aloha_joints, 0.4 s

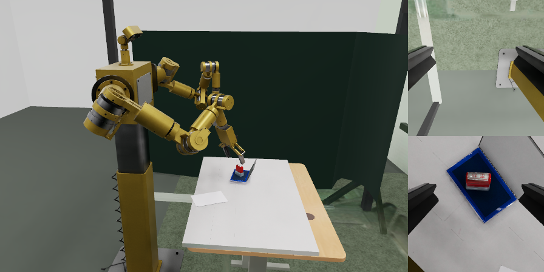R joints -36 87 55 -79 29 98 9, 495 -20 103, 30 29 -91, 70 -72 0, 91. L joints 33 50 -64 -113 -78 134 -69, 354 475 137, 0 -3 -100, 0 -100 3, 91. Camera 482 -1497 774, -10 93 -34, 99 10 0
[0.583, 0.865, -1.109, -1.976, -1.357, 2.344, -1.207, 1.00, -0.627, 1.513, 0.967, -1.374, 0.514, 1.705, 0.159, 1.00]

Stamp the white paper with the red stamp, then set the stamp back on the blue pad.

[0.583, 0.865, -1.109, -1.976, -1.357, 2.343, -1.207, 1.00, -0.631, 1.544, 0.961, -1.290, 0.479, 1.646, 0.148, 0.70]
